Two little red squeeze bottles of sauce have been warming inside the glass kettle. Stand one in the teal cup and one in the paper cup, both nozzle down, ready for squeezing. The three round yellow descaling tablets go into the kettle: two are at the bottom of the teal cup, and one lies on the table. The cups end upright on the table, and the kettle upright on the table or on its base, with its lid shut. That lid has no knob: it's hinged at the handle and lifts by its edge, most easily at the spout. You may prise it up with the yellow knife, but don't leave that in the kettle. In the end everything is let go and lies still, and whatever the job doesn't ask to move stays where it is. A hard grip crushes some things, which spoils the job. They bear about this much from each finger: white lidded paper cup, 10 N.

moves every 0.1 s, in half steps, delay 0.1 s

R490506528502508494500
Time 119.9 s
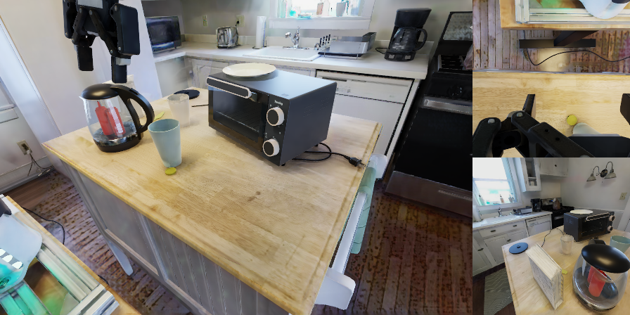C534 R442524347478596486417489555088e358443291

R479512556503518491500
R470518581505526485500
R472516569505522487500
R467516571505522485492
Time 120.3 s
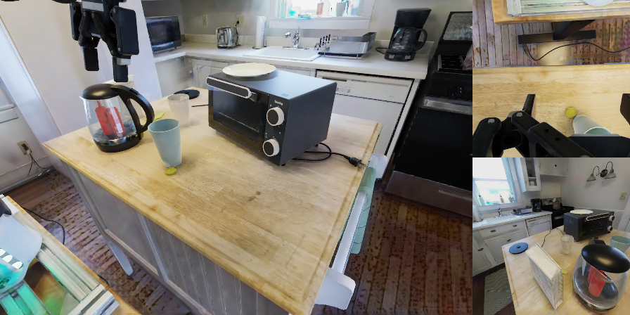C534 R440526354480597488421491561088e358443292

R466516575508526484492
R462518586508530482493
R467512565507524486500
R467512567507524486500
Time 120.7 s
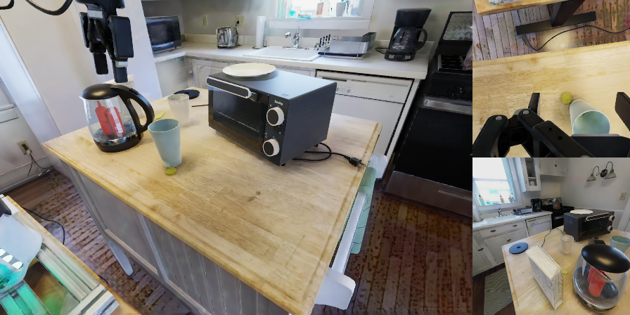C534 R436529365486599491428496569080e357442293

R465514571508526484500
R461516582510530482500
R467512565507524486500
R467514565507524486492
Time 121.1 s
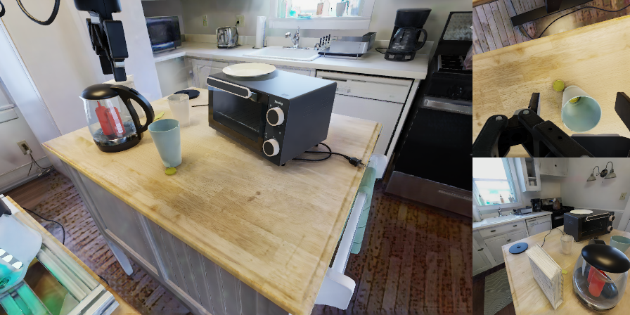C534 R432531376493600495436499577080e356442294

R467514571508528484492
R463518583510530482493
R469516566506524487500
R469518567506524487500
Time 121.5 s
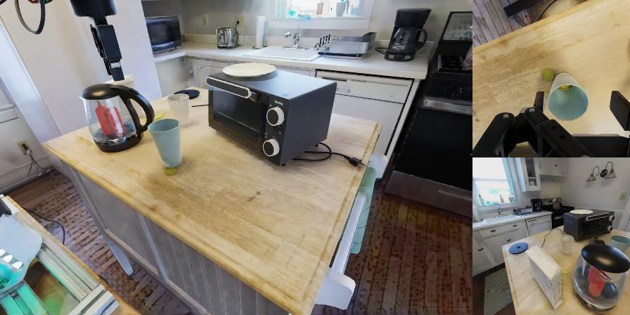C534 R428533386501600498446502584071e354442295

R470518574506526487500
R468522586507530486500
R472518569506524489500
R471520573506524489492
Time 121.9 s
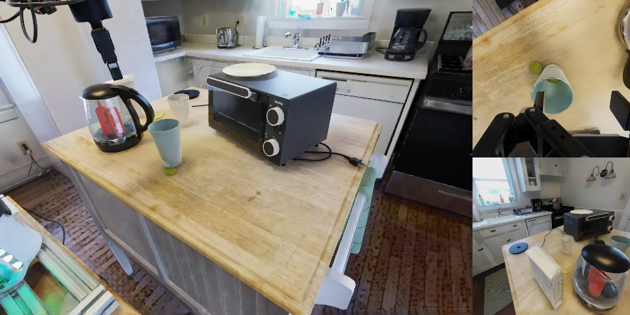C534 R424535397508600501457503590071e354441298

R472518577506526489492
R468518588506530487493
R475512572506524489500
R480514576504524489500
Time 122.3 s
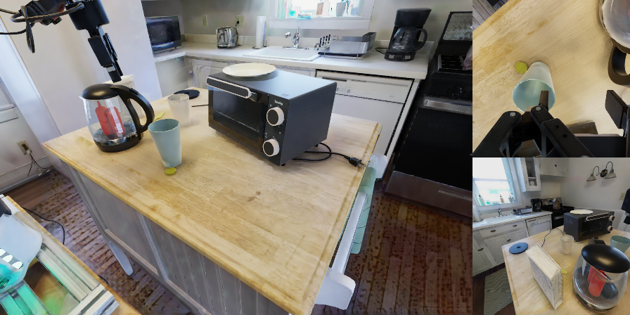C534 R418538407515599502468503595063e355440304

R486514580505526487500
R486514584503528484500
R491512571503524486500
R493512565502522488492
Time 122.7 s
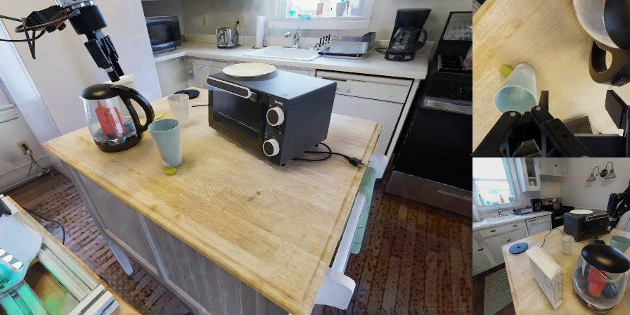C534 R414540417521598503480502598063e357438310

R499508559502520488492
R500506555503518491494
R500506549503514492500
R500504542503512492500
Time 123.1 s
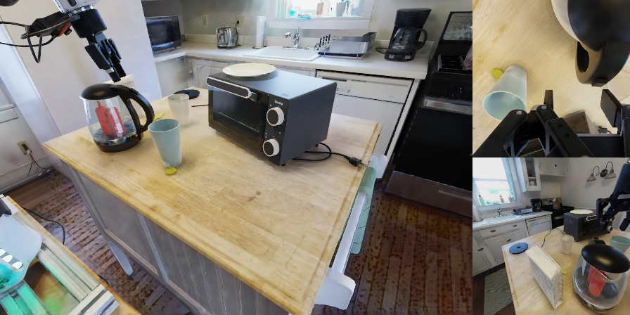C534 R411542425526597502488501599054e359437317

R502504537503510492500
R502502532502510494500
R503502528502508494500
R503502528502508494500
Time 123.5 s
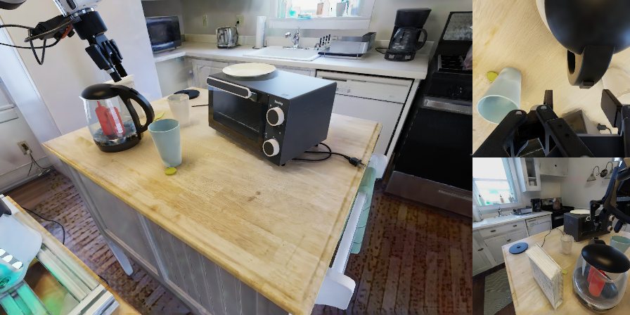C534 R410543429528596501493501600055e361437321

R504502527500508494500
R505500523500506494500
R507500517501504496500
R509498511
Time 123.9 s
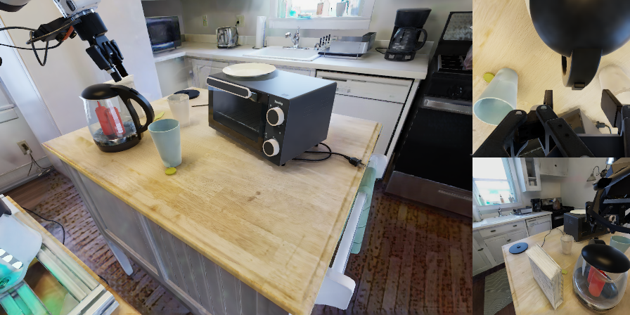C534 R409544432530595501495500600055e363437323

R510496508
R510496508
R508496507
R506498506
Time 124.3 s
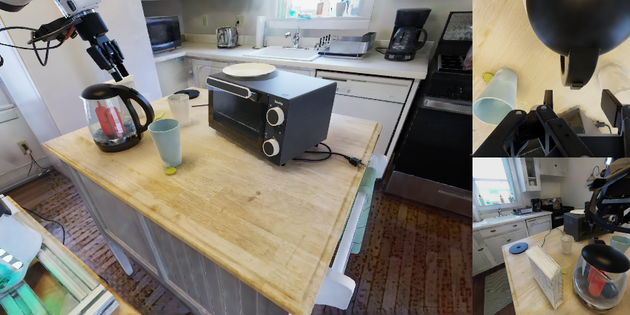C534 R410543432530595501496500600055e363437324

R503500503
hold
hold
hold
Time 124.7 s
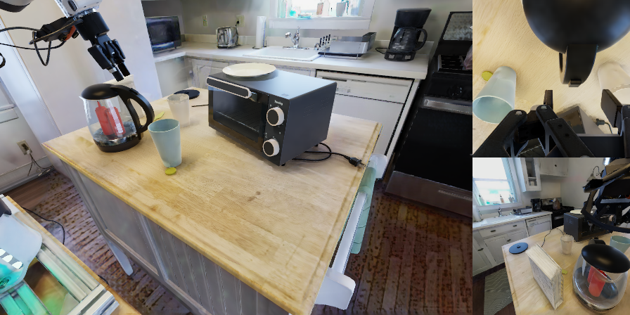C534 R410543433531595501497500600055e363437324

hold
R509528503
R519552506500498500500
R517556506
R518566504499496502500
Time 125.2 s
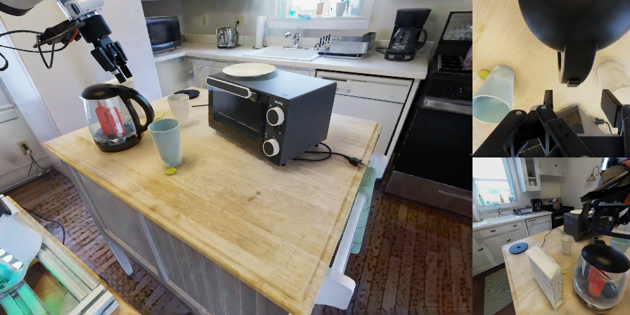C534 R412546434532595502496500600055e365437326

R516562501
R513556500
R509546499
R505538498
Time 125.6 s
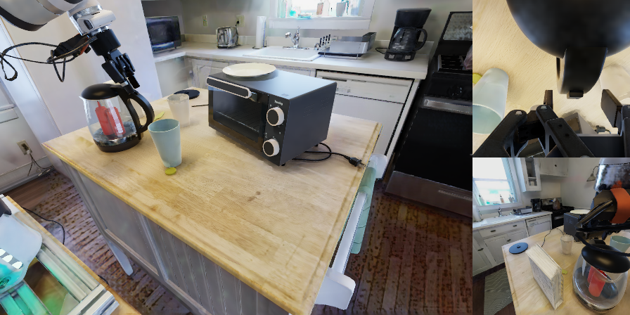C534 R415554435531595502495500600055e371437331

R506532496
R504528493
R504526493
R504526493
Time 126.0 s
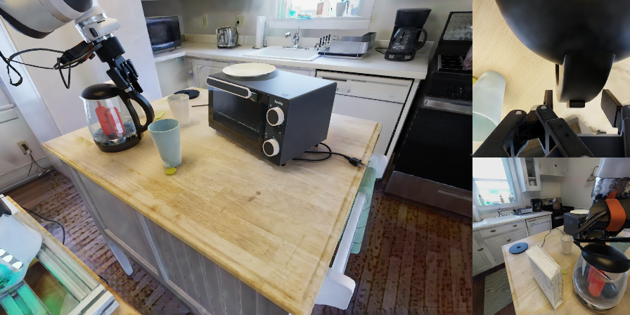C534 R416559435531595502495500600055e374437334

R504526493
R503524492
R501518492
R499512491
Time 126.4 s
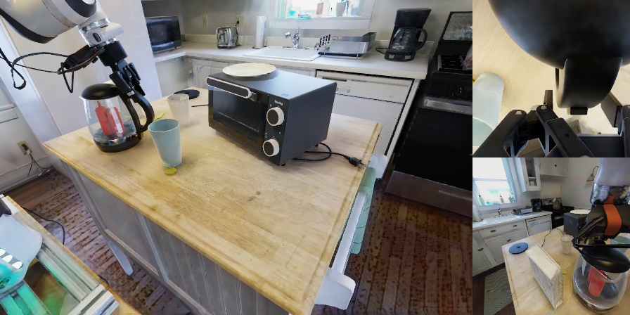C534 R417561436531595502495500600055e376438335

R499508491
R499506491
R499504491
R501502492
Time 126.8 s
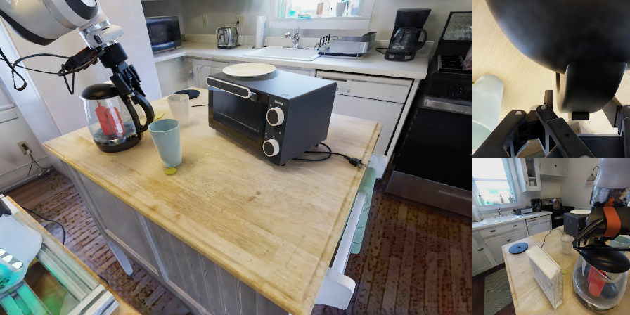C534 R417563435531595502495500600055e377438336

R502500494
R501498496
R503496497
R503494499
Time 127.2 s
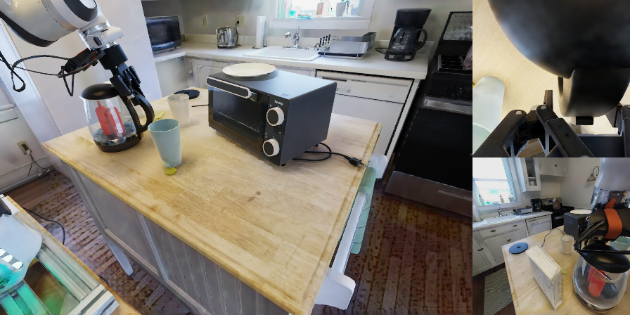C534 R416563435531595502494500600055e377438336

R503494499
R503496499
R501496498
hold
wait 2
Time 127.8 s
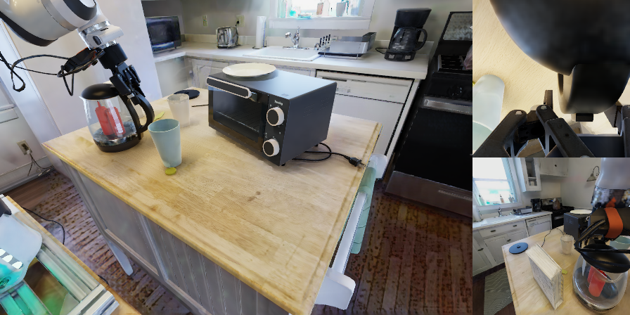C534 R417563435531595502495500600055e376438335

hold
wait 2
R500500500499498502460
R500500500499498502460
R500500500499498502460
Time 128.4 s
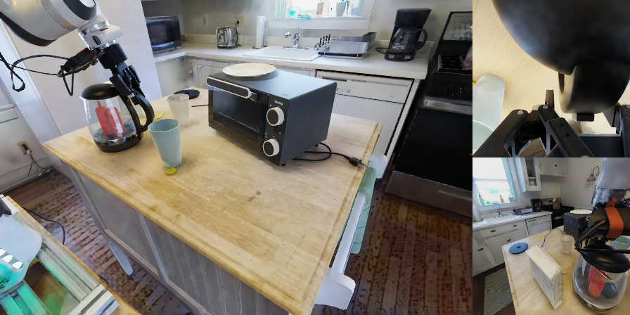C534 R417563434531595502495500600047e376438335

R500500500499498502460
R498500499499498502467
R498500499499498502467
R498500499499498502467
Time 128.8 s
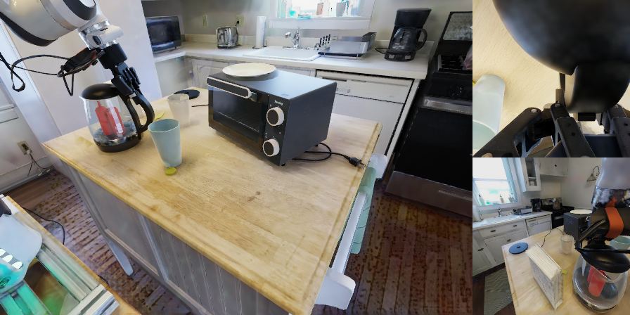C534 R417563434531595502494500600033e376437335

hold
hold
hold
hold
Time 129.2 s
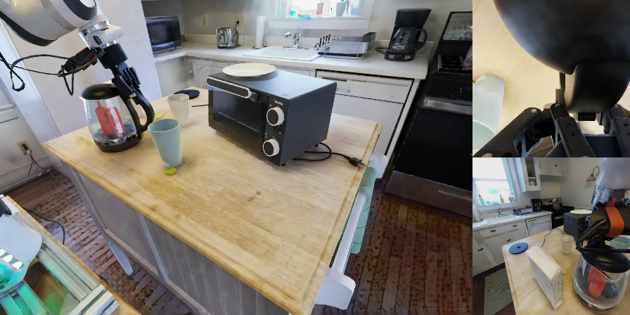C534 R417563434531595502494500600033e376437335

R508500503
R516498503
R533498507501498498490
R549498510501494498490
